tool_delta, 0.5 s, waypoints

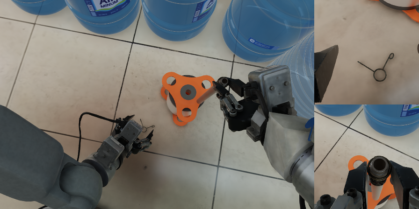R 126 385 118, -26 71 66, 93 0 36, 22. L -39 669 68, 39 75 53, 79 2 -61, 75. Camera 772, 1 98 19, 100 -1 0

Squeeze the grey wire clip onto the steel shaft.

R527489539500497500478 L456498548508511489499
